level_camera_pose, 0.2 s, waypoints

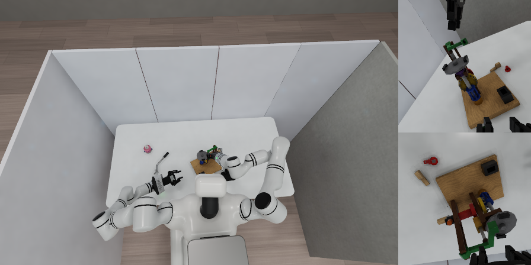R 85 1119 469, -22 82 52, -97 -15 -17, 33. L -108 1248 384, 76 43 50, 29 46 -84, 32. Camera 1356, 1 88 48, 100 -1 0
R521780367478582552403485483033 L473812346576543550529546416032

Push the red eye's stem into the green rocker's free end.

R526773365486587547403479510033
